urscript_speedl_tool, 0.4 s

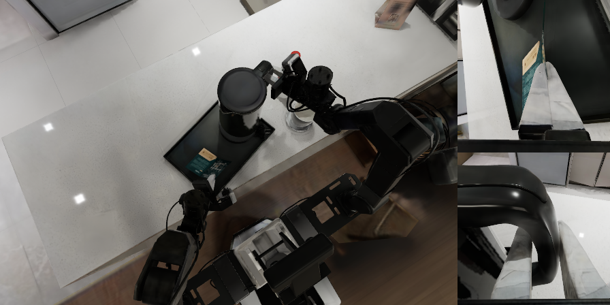R 110 705 421, -73 22 65, 67 5 74, 24. L -53 868 120, 26 57 78, 28 72 -63, 1. Camera 955, 0 97 23, 100 0 0

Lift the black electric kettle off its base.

speedl(in_tool([-0.002, 0.001, 0.002, -0.01, -0.01, 0.00]), a=5) # right
rq_move(255) # right
speedl(in_tool([0.002, 0.001, 0.000, 0.00, 0.00, 0.00]), a=5) # left
rq_move(255) # left
